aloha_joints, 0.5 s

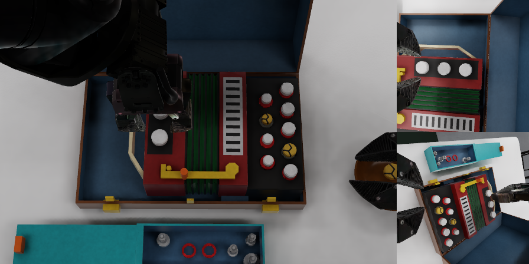R joints -75 -83 97 -120 -51 14 31, 383 -188 153, 22 70 -69, 96 -29 0, 29. L joints -116 13 -142 -87 -175 25 43, 448 73 115, 1 0 -100, 6 -100 0, 35. Camera 159 0 861, 36 2 -93, 3 -100 -1
[-2.031, 0.226, -2.476, -1.523, -3.049, 0.430, 0.759, 0.37, -1.304, -1.455, 1.692, -2.097, -0.896, 0.248, 0.535, 0.31]

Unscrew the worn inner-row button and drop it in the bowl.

[-2.041, 0.265, -2.410, -1.732, -2.516, -0.316, 0.793, 0.38, -1.454, -1.137, 1.601, -2.065, -1.100, 0.825, 0.384, 0.25]
